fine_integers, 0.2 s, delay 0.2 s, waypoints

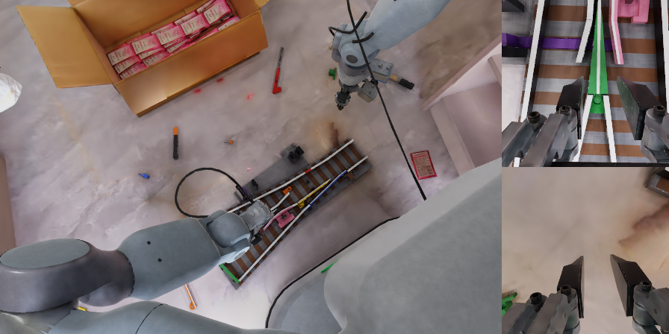R 383 -283 69, -11 -3 -99, -50 87 3, 25. L 223 139 70, 2 -26 -97, -99 -11 1, 29. Camera 151 199 1089, 21 -14 -97, -55 -84 0
38259,-28284,6863,7795,-29240,15,2461,22293,13928,6965,21938,-19690,2849,2879

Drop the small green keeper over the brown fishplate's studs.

44512,-31349,6870,9987,-29197,90,2533,22276,13934,6979,22030,-19589,2837,2854
